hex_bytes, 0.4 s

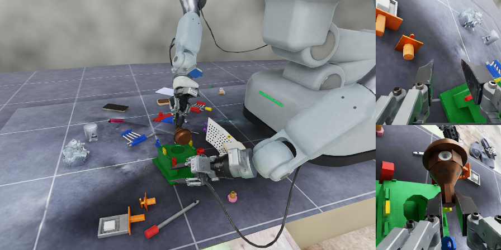R -36 412 743, -9 57 -82, -74 -59 -33, 16. L -44 473 554, -87 40 27, -4 -62 78, 33. Camera 584, 0 48 88, 100 0 0

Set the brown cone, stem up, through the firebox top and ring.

83F8457CB84D5D42F6FFF9C15A59A4BD1788B50AF1
